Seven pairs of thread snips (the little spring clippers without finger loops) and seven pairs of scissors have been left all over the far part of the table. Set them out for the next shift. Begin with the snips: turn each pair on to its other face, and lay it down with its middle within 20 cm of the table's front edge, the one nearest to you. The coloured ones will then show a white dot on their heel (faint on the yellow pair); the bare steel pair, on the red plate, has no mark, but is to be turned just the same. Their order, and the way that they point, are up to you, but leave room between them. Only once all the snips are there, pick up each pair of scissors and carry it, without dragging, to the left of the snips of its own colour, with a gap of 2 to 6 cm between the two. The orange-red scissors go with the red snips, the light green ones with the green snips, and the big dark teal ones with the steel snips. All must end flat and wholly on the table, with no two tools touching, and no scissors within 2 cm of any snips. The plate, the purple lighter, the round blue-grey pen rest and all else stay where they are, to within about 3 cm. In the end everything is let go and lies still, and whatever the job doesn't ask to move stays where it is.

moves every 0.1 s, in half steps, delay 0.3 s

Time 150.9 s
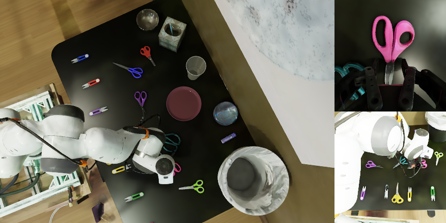C583 R495850226500600500432500426051e418700251

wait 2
R500502500498500501460
R500502500498500501460
R500502500498500501460
R499502498498500501463
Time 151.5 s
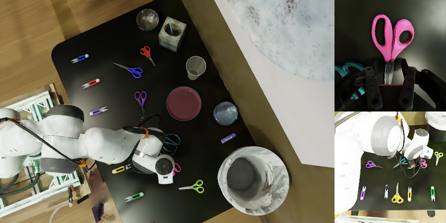C583 R495850226500600500432500426049e418700251

R499502498498500501473
R499502498498500501480
R500502500498500501480
R500502500498500501480
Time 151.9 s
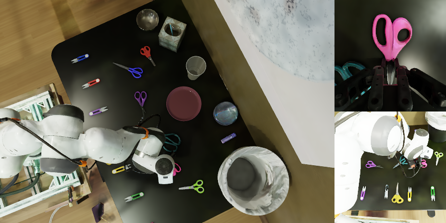C583 R495850226500600500432500426021e418700251

hold
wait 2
R499502496
R501502496
R501502496
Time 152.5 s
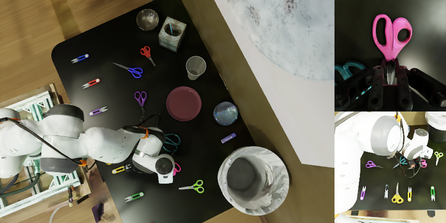C583 R495850226500600500433500426021e418700251

R501502496
hold
hold
hold
hold
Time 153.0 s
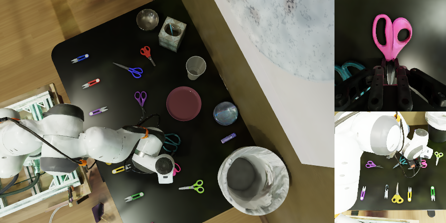C583 R494850226500600500433500426021e418700251

hold
hold
hold
hold
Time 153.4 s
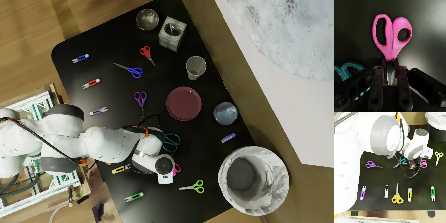C583 R494850226500600500432499426021e418700251

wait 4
R503496501
R503490501
R503470501
R503450501
R498430494502496499490
R490414491503494501490
R469420466503480501490
R451432443505466502490
R424452408505444502490
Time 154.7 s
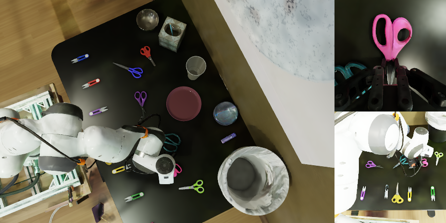C583 R496846225501600498433499426021e417698251

R410468379506430504490
R401476358507418502490
R403476351506412500490
R407476352508408497490
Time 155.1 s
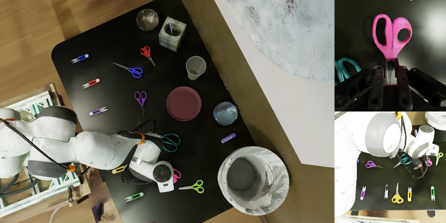C583 R492840214500600497446497416021e413693247

R410476355507408496490
R417482363506408494490
R423490368504410492490
R437502390504420492490
